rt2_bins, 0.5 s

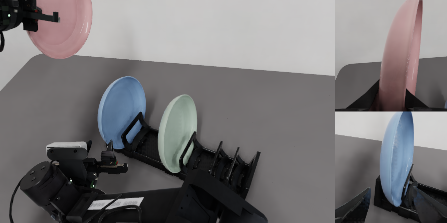R 319 179 121, 98 3 -21, 6 -99 13, 51. L 447 316 377, 91 4 -41, 0 -100 -8, 10. Camera -45 -35 632, 69 10 -71, 15 -99 0

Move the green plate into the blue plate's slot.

0 107 86 139 127 151 125 103 128 128 128 128 128 128 255
